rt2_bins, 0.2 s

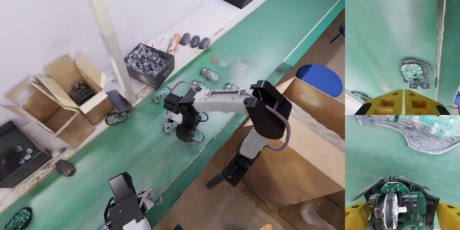R 254 -167 54, -5 0 -100, 23 -97 -1, 66. L 196 245 104, 21 35 -91, -97 21 -14, 0. Camera 80 115 811, 33 -34 -88, -72 -70 0

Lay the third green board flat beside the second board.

0 127 105 127 128 128 120 90 128 128 128 128 128 128 255
